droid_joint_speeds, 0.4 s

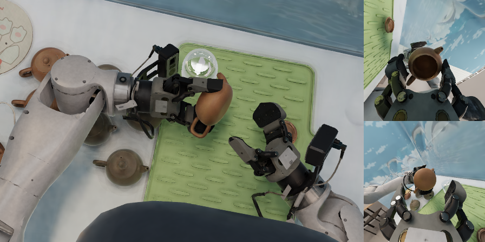R joints -87 -60 61 -91 -40 -40 -15, 390 -48 184, 57 78 26, 76 -38 -53, 106. L joints 68 -77 -72 -73 -24 14 -70, 411 9 172, 13 -99 -4, 42 2 91, 85. Camera 179 18 1012, 22 5 -97, 22 -98 0

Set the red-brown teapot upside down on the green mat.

[0.16, -0.23, -0.11, 0.17, -0.11, 0.08, 0.02, 0.12, 0.00, 0.00, 0.00, 0.00, 0.00, 0.00, 0.00, 0.63]
